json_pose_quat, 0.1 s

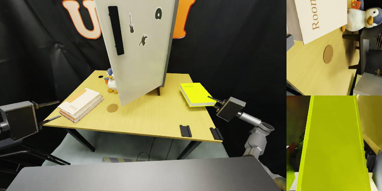R 616 -498 82, 76 65 -2, -1 -1 -100, 39. L 502 486 161, 81 -39 -43, 36 -25 90, 92. Base. Head -2 42. Camera 142 -3 578, 74 -2 -67, -4 -100 -1
{"right": {"position": [0.616, -0.498, 0.082], "rotation": [0.638, -0.647, 0.299, -0.292], "gripper": 0.039}, "left": {"position": [0.502, 0.486, 0.161], "rotation": [0.440, 0.734, 0.423, 0.298], "gripper": 0.092}, "base": [0.000, 0.000, 0.000], "head": [-0.033, 0.731]}

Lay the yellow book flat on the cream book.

{"right": {"position": [0.609, -0.491, 0.086], "rotation": [0.640, -0.651, 0.292, -0.286], "gripper": 0.000}, "left": {"position": [0.494, 0.480, 0.162], "rotation": [0.451, 0.738, 0.411, 0.288]}}
